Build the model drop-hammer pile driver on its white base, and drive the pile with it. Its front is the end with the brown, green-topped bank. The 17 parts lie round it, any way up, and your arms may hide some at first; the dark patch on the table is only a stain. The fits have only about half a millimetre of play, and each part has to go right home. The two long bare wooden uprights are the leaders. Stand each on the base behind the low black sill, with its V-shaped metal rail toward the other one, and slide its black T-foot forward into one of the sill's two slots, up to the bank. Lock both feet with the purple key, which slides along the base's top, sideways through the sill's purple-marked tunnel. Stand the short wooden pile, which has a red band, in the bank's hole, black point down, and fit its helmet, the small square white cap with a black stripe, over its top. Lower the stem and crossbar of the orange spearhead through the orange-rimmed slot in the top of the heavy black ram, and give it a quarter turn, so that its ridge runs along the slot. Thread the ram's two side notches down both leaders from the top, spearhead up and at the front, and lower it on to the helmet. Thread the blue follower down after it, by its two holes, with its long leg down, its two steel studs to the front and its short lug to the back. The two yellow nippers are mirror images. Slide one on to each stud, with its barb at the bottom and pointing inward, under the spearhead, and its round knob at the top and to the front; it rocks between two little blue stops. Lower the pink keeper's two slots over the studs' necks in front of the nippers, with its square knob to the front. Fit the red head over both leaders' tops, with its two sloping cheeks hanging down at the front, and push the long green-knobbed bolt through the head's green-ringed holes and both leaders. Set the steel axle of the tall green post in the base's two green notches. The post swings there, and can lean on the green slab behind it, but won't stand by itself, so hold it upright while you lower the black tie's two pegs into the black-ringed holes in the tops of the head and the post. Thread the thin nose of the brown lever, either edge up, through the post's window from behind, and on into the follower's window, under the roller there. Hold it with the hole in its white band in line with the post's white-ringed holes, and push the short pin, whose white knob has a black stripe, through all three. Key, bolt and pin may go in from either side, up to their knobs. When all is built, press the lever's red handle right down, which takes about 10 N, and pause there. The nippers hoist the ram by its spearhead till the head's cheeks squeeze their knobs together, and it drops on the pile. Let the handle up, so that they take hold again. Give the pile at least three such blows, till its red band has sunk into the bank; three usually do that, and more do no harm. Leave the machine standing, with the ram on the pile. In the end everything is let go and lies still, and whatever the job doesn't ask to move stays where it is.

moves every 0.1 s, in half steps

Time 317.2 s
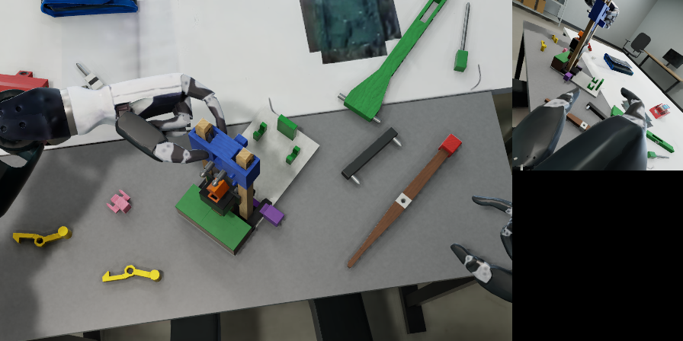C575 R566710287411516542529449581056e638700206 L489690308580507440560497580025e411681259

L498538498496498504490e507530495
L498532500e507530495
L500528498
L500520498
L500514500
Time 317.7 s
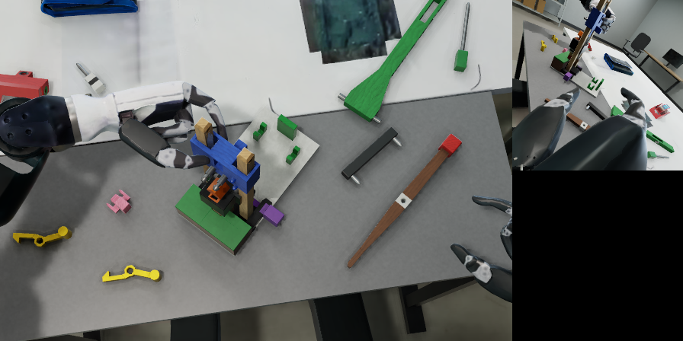C575 R566710287411516542529449581056e638700206 L489695308581507441559498581025e411685259

L498508500
L498508500
L498508500
L498506500
L498506500
L498504500
L500504500
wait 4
L500508500
L498514498
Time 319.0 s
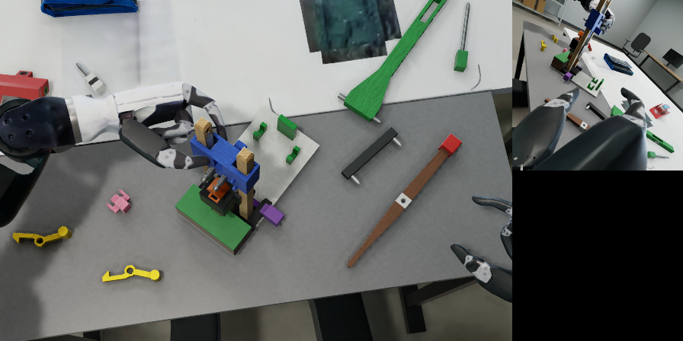C575 R566710287411516542529449581056e638700206 L488696308581507441559498581025e412685259

L498514498
L500512498
L500516496
L500514496500502500490
L500514496e508522497
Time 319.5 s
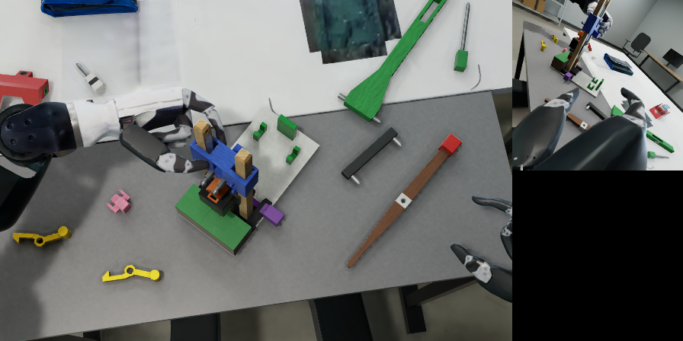C575 R566710287411516542529449581056e638700206 L488699308580508441559498581025e412687258

L500514496e509526495
L500508498
L500506498
L502506498
L502508498
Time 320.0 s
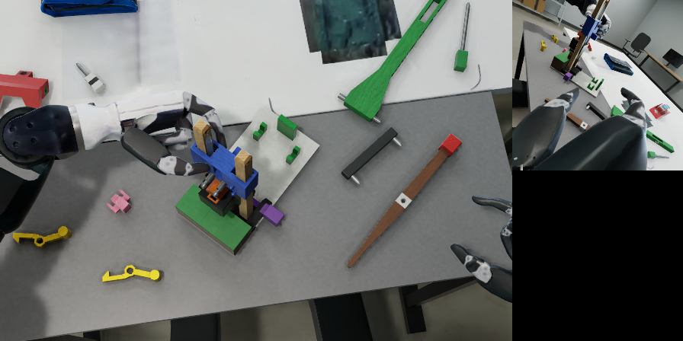C575 R566710287411516542529449581056e638700206 L488701308581507441559498581025e413691257

L500510498
L500510498
L500510498e508520497
L500500500
L500500500500500500490
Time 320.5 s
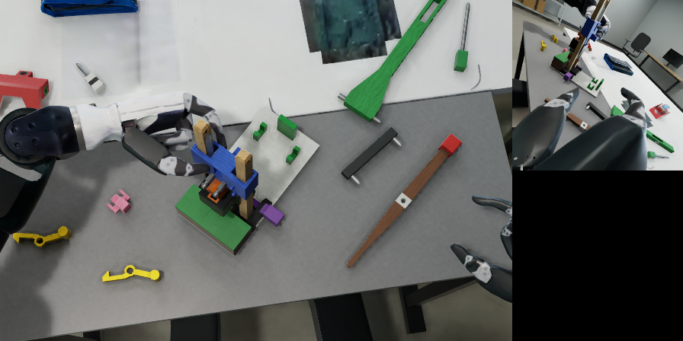C575 R566710287411516542529449581056e638700206 L488702308580507441559498580025e414693257

hold
hold
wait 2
L500500498500500500523
L500500498500500500523
L500500498500500500515
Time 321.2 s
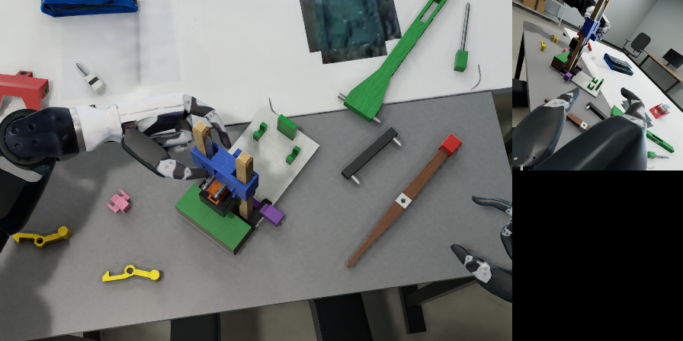C575 R566710287411516542529449581056e638700206 L488703308580508441559498581037e414693257

L502494502500500498505
L502494502
L502494500
L500496500
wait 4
L487482509
L476466518
L468460525510492501500
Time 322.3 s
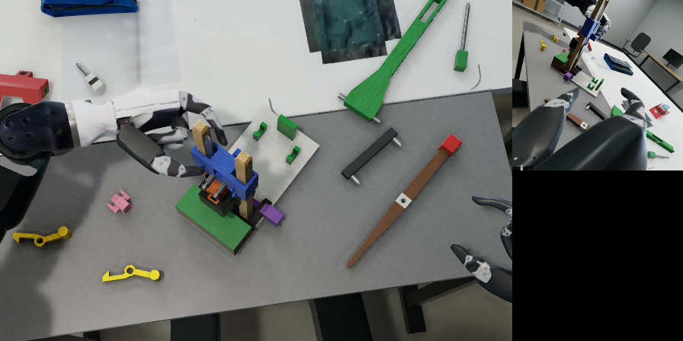C575 R566710287411516542529449581056e638700206 L487702308579507440561499580038e414692258

L463466527518486500500
L462480521520484502500
L466492515520484504500
L460518502519486510500e473514467
L453542492516486518500e468522457
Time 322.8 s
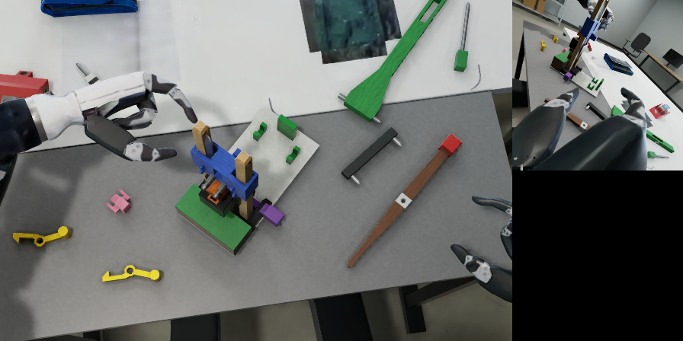C575 R566710287411516542529449581056e638700206 L477699313586521453550487585038e408690253

L451556483508486519484
L454562478504490520484
L456564476504492522493
L454562478504490522500
L452560477504490524500
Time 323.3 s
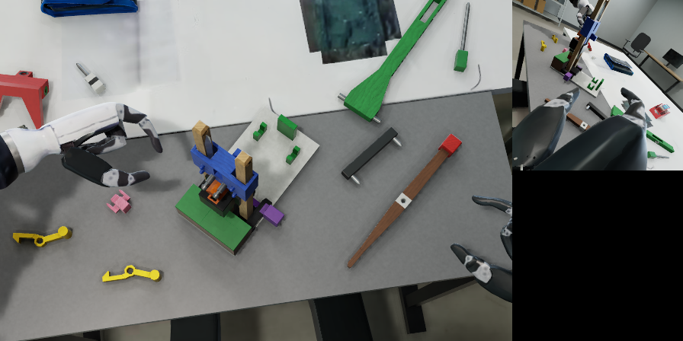C575 R566710287411516542529449581056e638700206 L467712308584540462545490589027e401692244

L452558477502490524500e476512458
L450554477502490524500e476512456
L448552479504488522500
L450546481504488520500
L446542479504488522500
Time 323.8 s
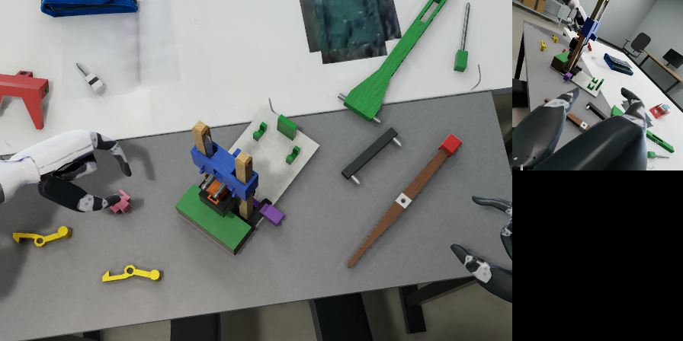C575 R566710287411516542529449581056e638700206 L456724304577558471538495592027e395692235

L442544476504488524500
L448538479502490522500
L444538479502490524500
L440538478504488526500
L446532481502490522500
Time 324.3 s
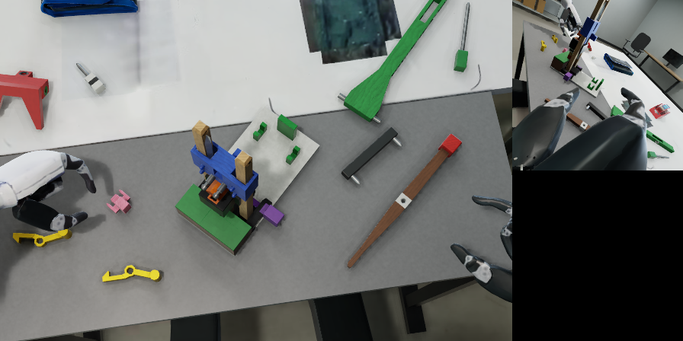C575 R566710287411516542529449581056e638700206 L442733300565573480530498595027e389689226

L444530477502490522500
L444528479504490522500
L448524479502490520500
L462528480502492516500
L473528483503494514500
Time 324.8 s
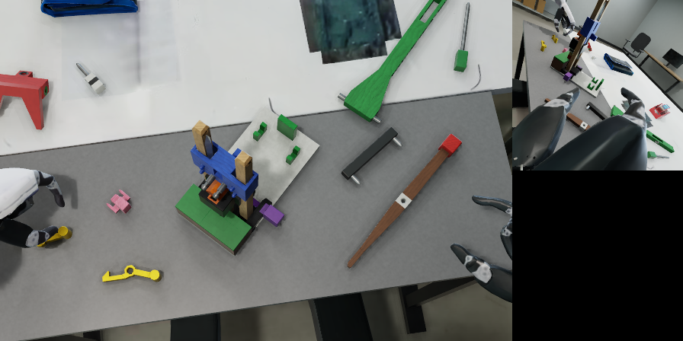C575 R566710287411516542529449581056e638700206 L432738297554583487524499597027e386687220

L479528484499496512500
L483522488499496508500
L488512495502496504500
L496512496
L500514496
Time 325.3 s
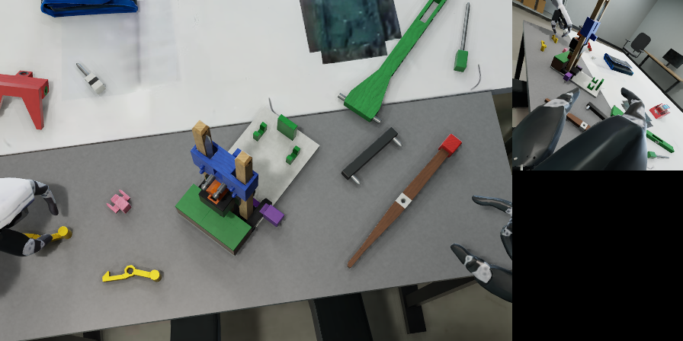C575 R566710287411516542529449581056e638700206 L429742295550586489521500598027e386687218

L504518496
L504518496
L504520498
L502514498
L502508498
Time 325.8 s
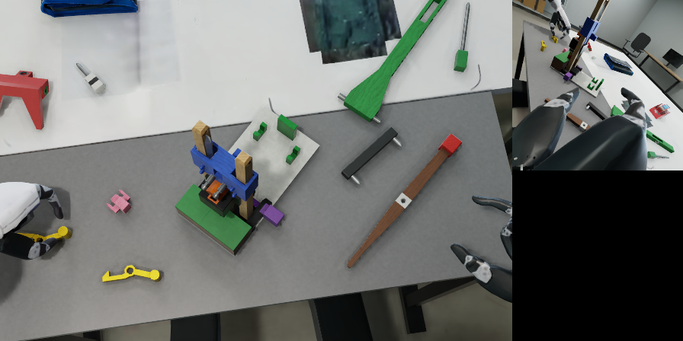C575 R566710287411516542529449581056e638700206 L430745294550586489521500598027e386689218

L500504500
hold
hold
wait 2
L500508500
L504512500
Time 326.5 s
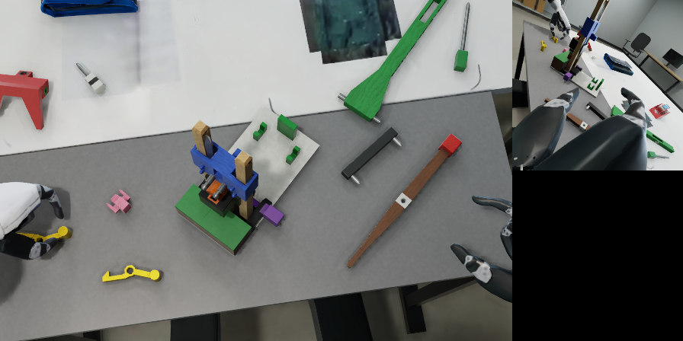C575 R566710287411516542529449581056e638700206 L430746294549586489521500598027e386689218

L506514499
L508514497
L506514499
L506514499
L504510498
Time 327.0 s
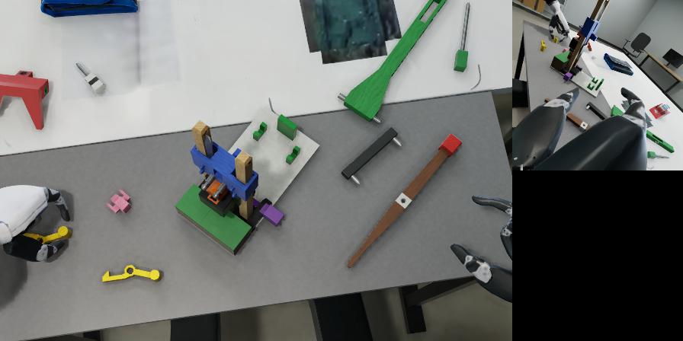C575 R566710287411516542529449581056e638700206 L432749294549586489521500598027e387691218

L502504498
hold
hold
hold
L500498502500500502475
L502498502500500502475
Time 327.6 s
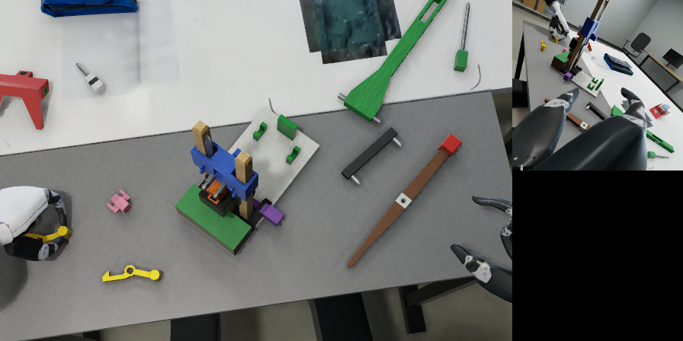C575 R566710287411516542529449581056e638700206 L431750294549586489521500598012e387691218

L502498500500502500491
L502498500500500500491
L502498500500500500491
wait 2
L502476500
L504454502
L529448509507504491492
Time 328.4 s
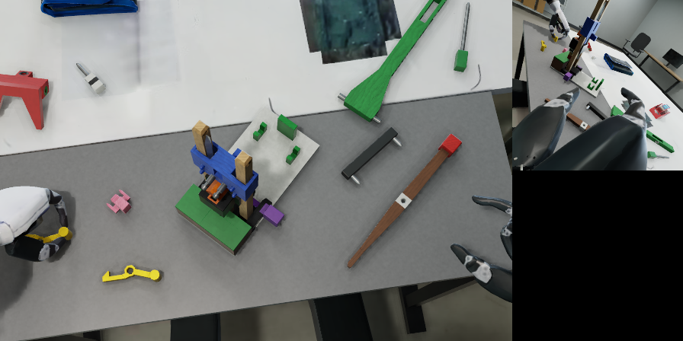C575 R566710287411516542529449581056e638700206 L433746294549586489521501598012e387690218

L550448521516504483492
L553464515514502483492
L563476512514502479492
L571484515516502475492
L567490510514502477492
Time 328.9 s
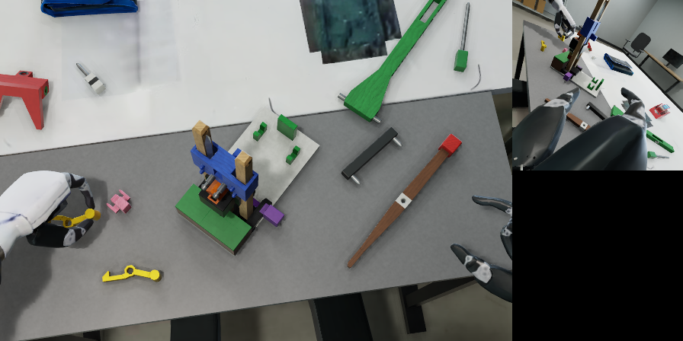C575 R566710287411516542529449581056e638700206 L444739298560580499521486597012e388693219

L570486509516500475492
L571480511519498472492
L558486505512500477492
L556482503514498475492
L562470508519494470492
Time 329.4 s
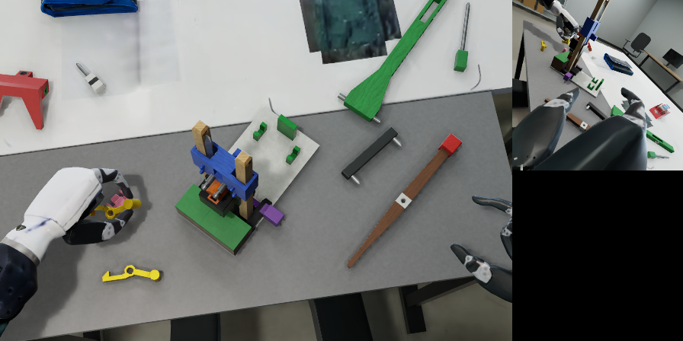C575 R566710287411516542529449581056e638700206 L459734302576564512513467594012e394704218

L564464506519492466492
L560464502519492466492
L548460503519490466492
L540458502519488466492
L528458499519486466492
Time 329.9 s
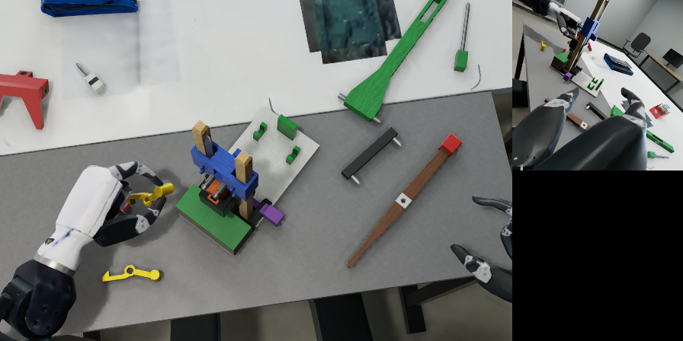C575 R566710287411516542529449581056e638700206 L470724303588538529493450586012e403716215

L522458498517484465492
L512460497515482467492
L507460495515482467492
L501462492515480467492
L499464490515480467492
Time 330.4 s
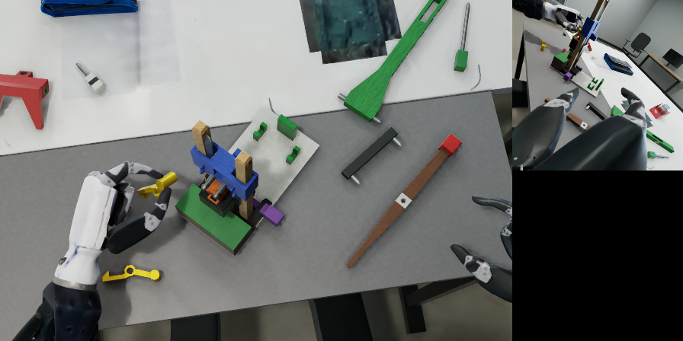C575 R566710287411516542529449581056e638700206 L472715303588508547465445575012e412726210

L506466482513482465492
L510466477511486465492
L519468470512490463492
L523468468512492461492e573542467
L523470468512492459492e579540467
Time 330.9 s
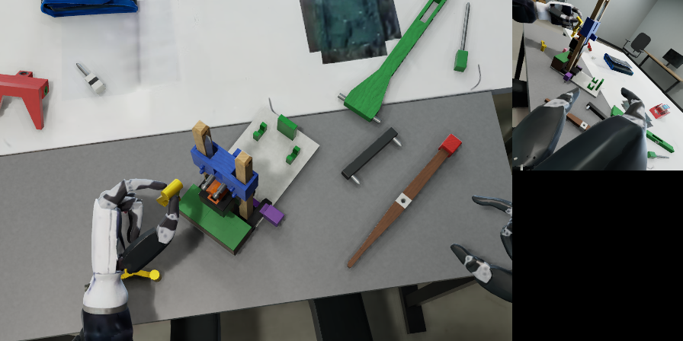C575 R566710287411516542529449581056e638700206 L475707298580478556441452565012e426736203

L517468469512490459492
L514470475510490463492
L512472481509490467492
L513482493506494478492
L512492505503498490492
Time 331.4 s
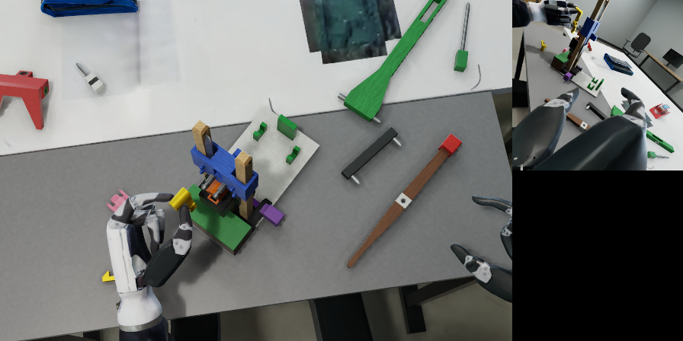C575 R566710287411516542529449581057e638700206 L478701294567455559426464558012e440741200

L509496511
L509496511
L511494511
L507496509
L504496504
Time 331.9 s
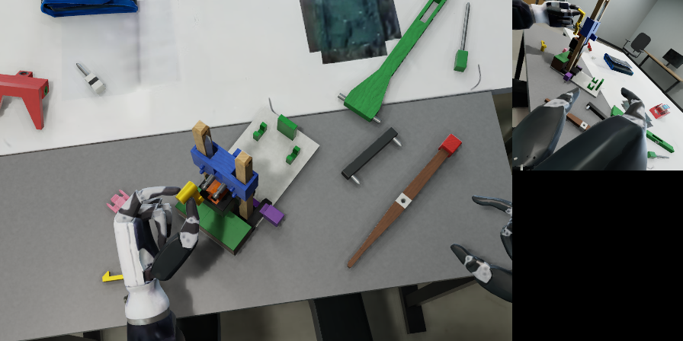C575 R566710287411516542529449581057e638700206 L480701296567455559426465557012e443742202

L500498502
hold
hold
L500496500
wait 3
L502496502500500498492
L502496504500498496492
L503496506
L503498506
L503500506
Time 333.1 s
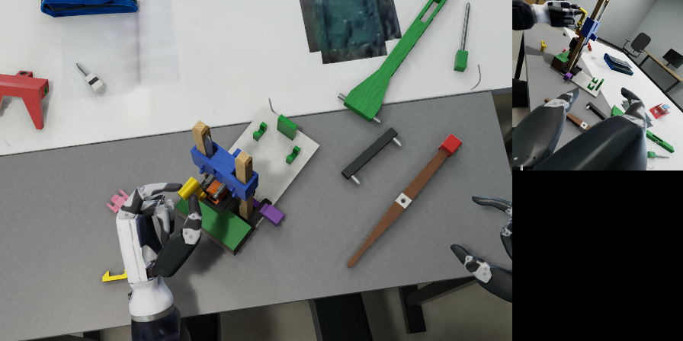C575 R566710287411516542529449581057e638700206 L480700297566453559425466556012e444742203

L505502509
L505502509
L505502509
L505502509
L507502509
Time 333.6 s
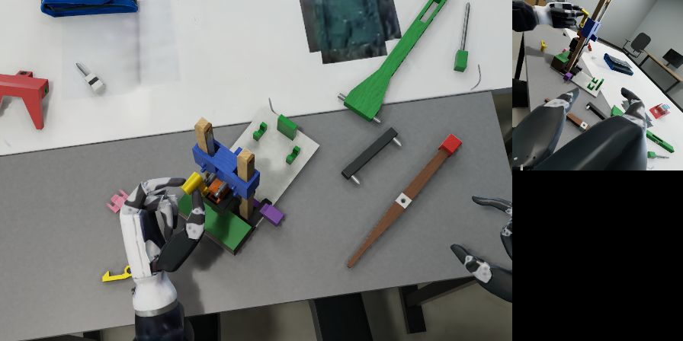C575 R566710287411516542529449581057e638700206 L482700298566453559425466556012e445742205

L507502509
L507500509
L505500507
hold
hold
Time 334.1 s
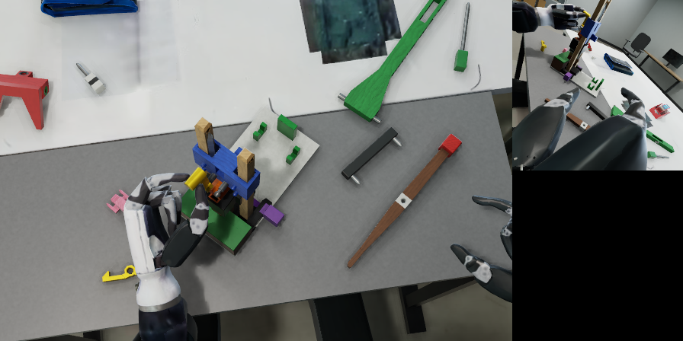C575 R566710287411516542529449581057e638700206 L482700300566453559425466556012e446742206

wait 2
L504500502
L507500507498500502492
L509500507
L507500507
L507500507
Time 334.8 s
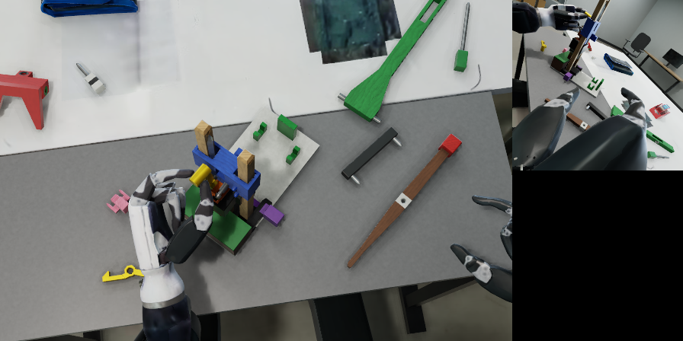C575 R566710287411516542529449581057e638700206 L484700301566454559425466557012e447742207

L505500509
L505498509
L505498509
L506500505
L504500502
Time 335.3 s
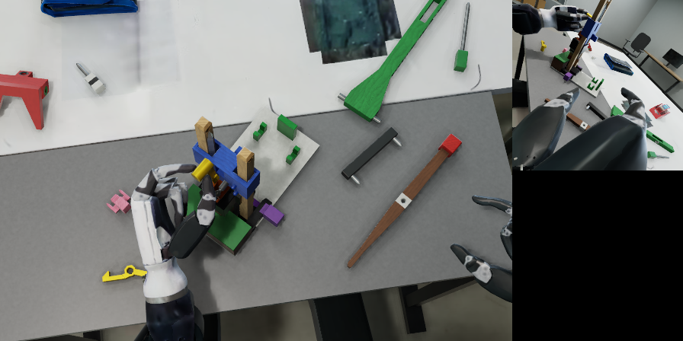C575 R566710287411516542529449581057e638700206 L484700303565454560424466556012e448742209

L500500500
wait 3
L500500500500500500524
L500500500500500500524
L500500500500500500515
L500502500500500500505
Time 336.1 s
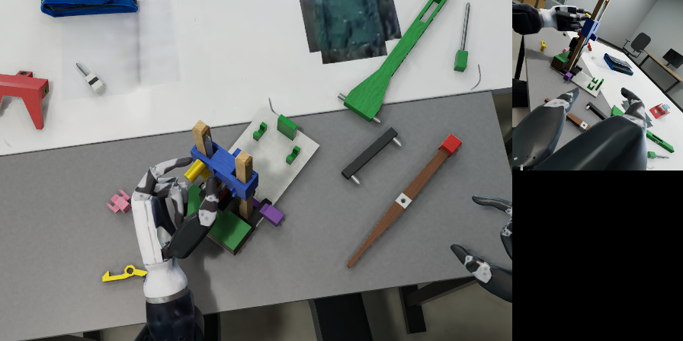C575 R566710287411516542529449581057e638700206 L485700303565454560425466556027e448742208

hold
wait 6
L485500485500500502500
L471500469502502504500
L477490462509510513500
L490482461512516523500
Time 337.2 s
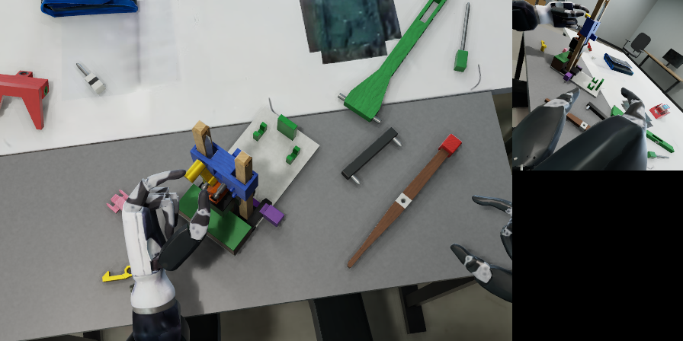C575 R566710287411516542529449581057e638700206 L482699297571456555430459558027e442741206

L503474464515520528500
L511470467517520530500
L517472469517520532500
L519474468517520532500
L519480466515520534500
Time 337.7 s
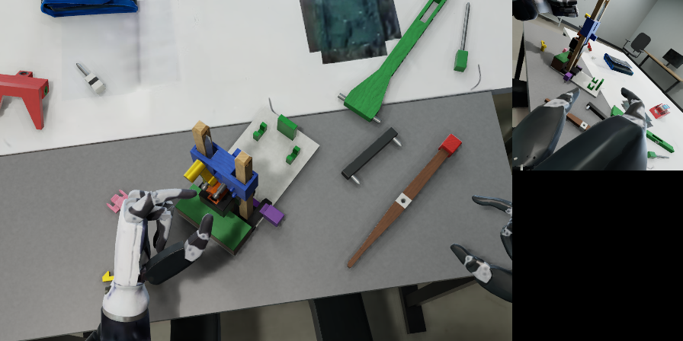C575 R566710287411516542529449581057e638700206 L486693289588470536453437561027e427736207

L519484466515520534500
L517488465515520534500
L517492465515518534500
L515498465513518535500
L515502465513518535500e440452520
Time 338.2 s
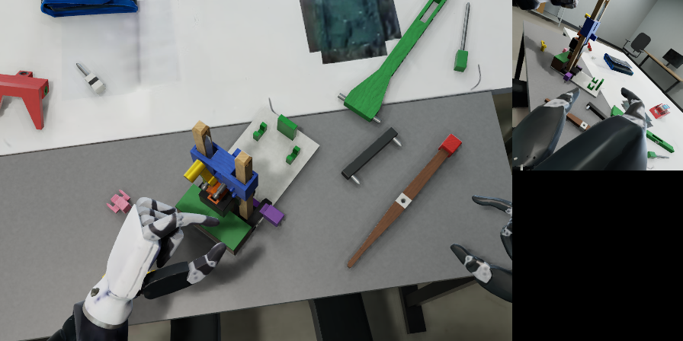C575 R566710287411516542529449581057e638700206 L491692281598494519483421559027e414728211

L515512471511516537500
L516522477506518539500
L513532485502516538500
L511540493502514538500
L508546499500512538500
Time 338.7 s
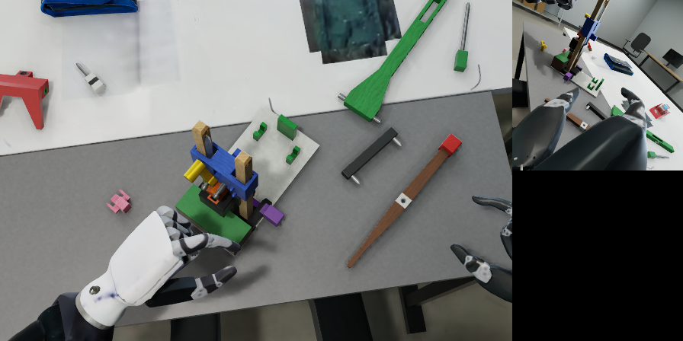C575 R566710287411516542529449581057e638700206 L494699276598521506515418556027e405719215

L506548503498512538500
L501552506496512538500
L495554508496510540500
L489552507496508540500e475452536
L483552508496508538500e477450534
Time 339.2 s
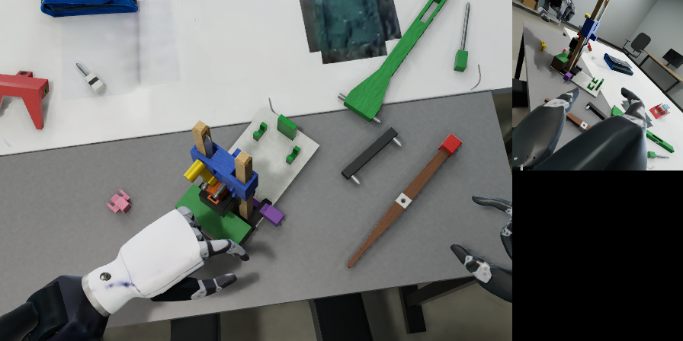C575 R566710287411516542529449581057e638700206 L495713276584554493548432555027e399709223

L475552510498508540500
L471550511498508540500
L465546513496506540500
L458546514496504540500
L453542514496502540500
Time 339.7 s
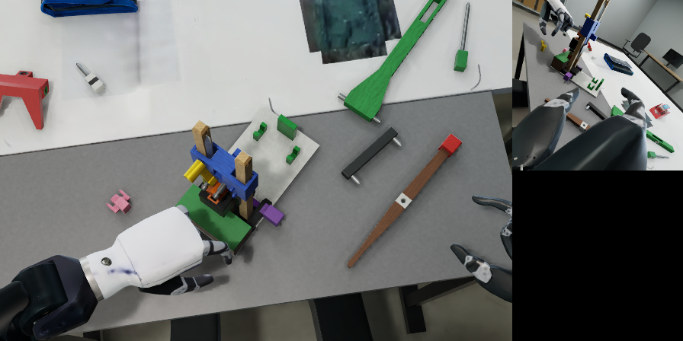C575 R566710287411516542529449581057e638700206 L489725277563576486570452553027e396701229

L449540513494502540500
L442536515496502540500
L438534516496502540500
L436530516496500538500
L440526514497498534500
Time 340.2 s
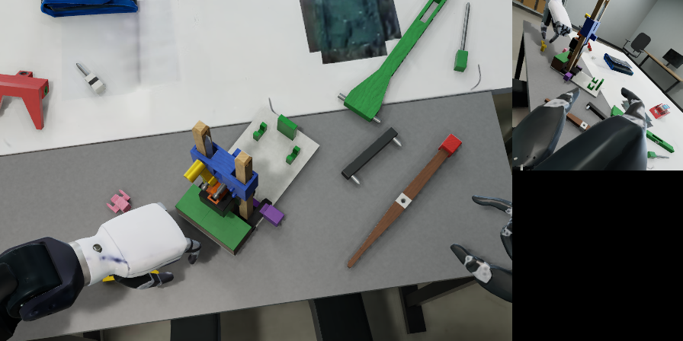C575 R566710287411516542529449581057e638700206 L475736279534592480583481553027e394692233

L457516512498498524500
L465516509498498518500e495474512
L469520505498498516500e497478510
L471520505498498516500
L478514504499498512500
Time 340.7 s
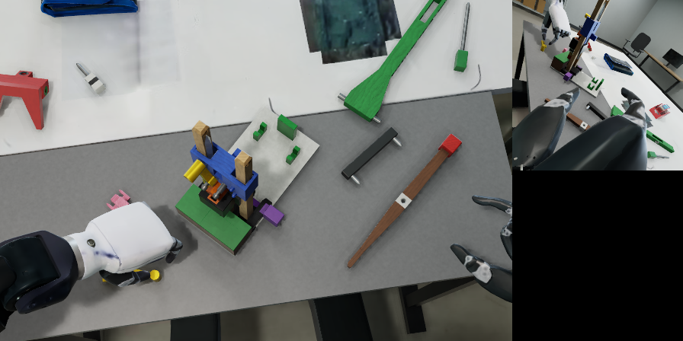C575 R566710287411516542529449581057e638700206 L467741280517596478584497553027e393687235

L486508503499498506500
L494508501
L496512502
L498516498
L500518496
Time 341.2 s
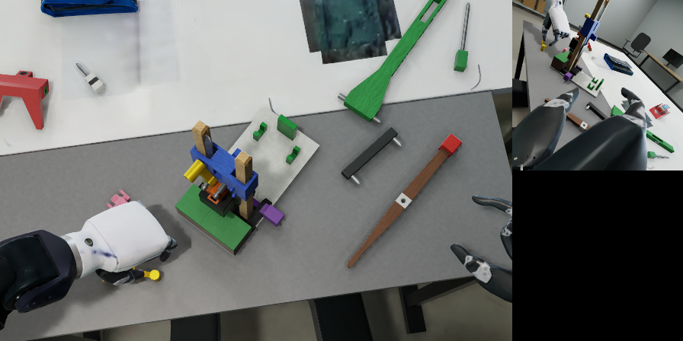C575 R566710287411516542529449581057e638700206 L465743280515597479584499554027e393687235

L501518494
L500514496
L500508498
L502504498
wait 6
L500506500
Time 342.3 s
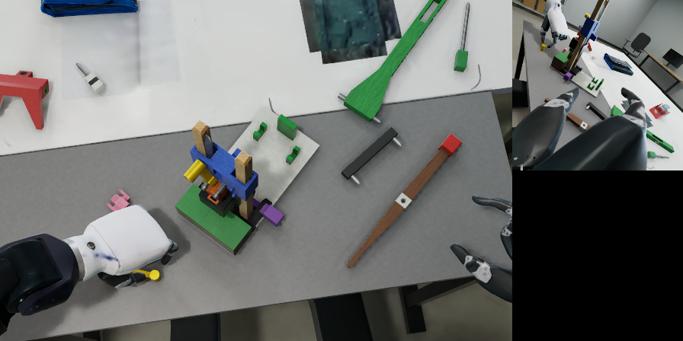C575 R566710287411516542529449581057e638700206 L465746280515596478584499554027e393689234

L500512498500500502500
L503516494
L502516496
L502516496
L500514496
